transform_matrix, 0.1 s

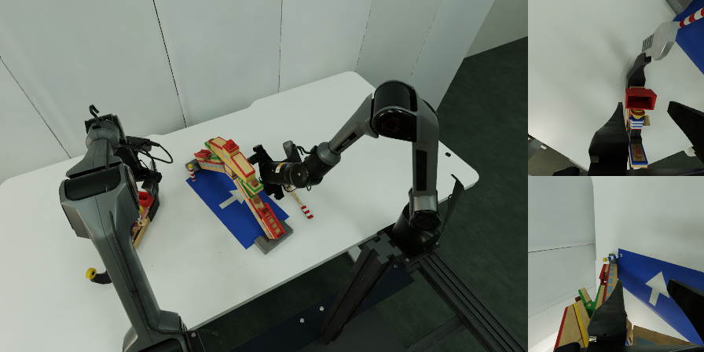R 359 -57 88, 76 24 -61, -60 -12 -79, 73. L 437 258 110, 1 -2 -100, -62 -78 1, 72. Camera -179 207 804, 55 -30 -78, -48 -88 0
right matrix: 0.267 -0.598 0.756 0.359 -0.962 -0.122 0.243 -0.057 -0.053 -0.792 -0.608 0.088; gripper: 0.073
left matrix: 0.784 -0.621 0.007 0.437 -0.621 -0.783 -0.017 0.258 0.016 0.009 -1.000 0.110; gripper: 0.072

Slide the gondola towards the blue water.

right matrix: 0.267 -0.599 0.755 0.359 -0.962 -0.123 0.243 -0.057 -0.053 -0.792 -0.609 0.088; gripper: 0.074
left matrix: 0.761 -0.649 -0.027 0.431 -0.649 -0.761 0.011 0.260 -0.027 0.009 -1.000 0.075
